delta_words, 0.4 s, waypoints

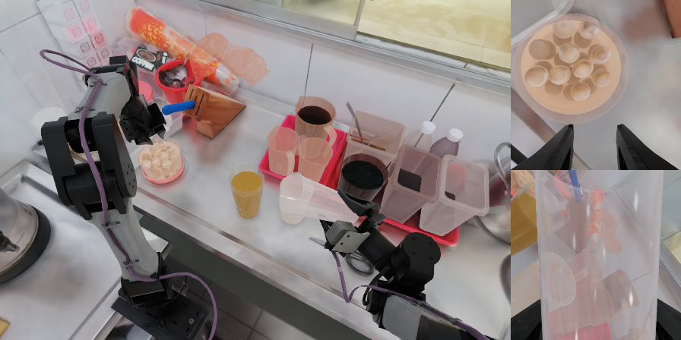R 165 560 331, -59 1 81, 44 -83 33, 68. L -271 604 574, 9 96 27, 87 -21 45, 28. Camera 767, 0 79 61, 100 0 0

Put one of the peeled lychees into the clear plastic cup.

R close 2 L left 26 down 34 away 20 tipnear 4 ccw 3 tipleft 2 close 1
